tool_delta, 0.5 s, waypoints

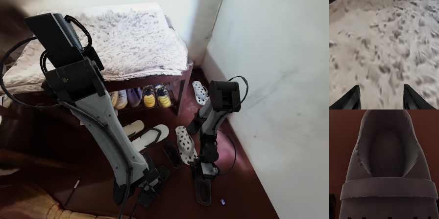R 215 727 13, -4 58 -81, -100 1 6, 98. L -271 252 343, -49 39 78, 85 -1 53, 44. Camera 750, 1 86 52, 100 -1 0

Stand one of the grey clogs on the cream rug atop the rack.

R500502504499499500501 L493500501500498500501
